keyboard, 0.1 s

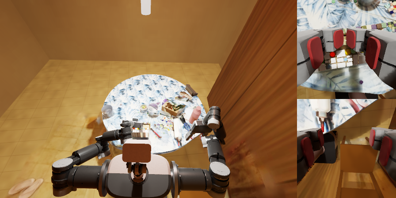R 378 1077 458, -3 100 1, 100 3 -1, 106. L -95 1099 608, 11 86 49, 98 -1 -21, 12. Camera 1246, 0 77 63, 100 0 0

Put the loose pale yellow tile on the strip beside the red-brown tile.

L> f1
